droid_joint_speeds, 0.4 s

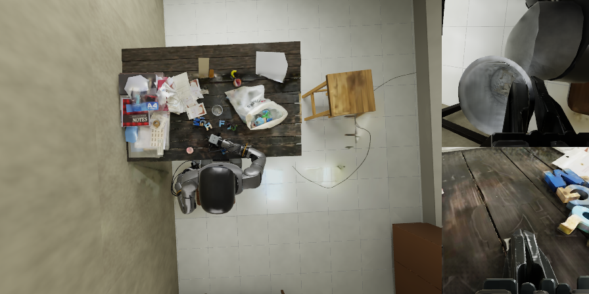R joints -29 -27 68 -6 31 11 -2, 213 91 8, 36 82 -45, 92 -40 1, 0. L joints 56 17 19 -11 46 -46 -39, 12 163 -64, 38 -44 -82, -93 -18 -33, 7. Camera 147 -4 849, 0 0 -100, -1 -100 0

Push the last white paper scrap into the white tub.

[0.11, 0.24, 0.19, -0.11, -0.14, 0.17, -0.29, 1.00, 0.00, 0.00, 0.00, 0.00, 0.00, 0.00, 0.00, 1.00]
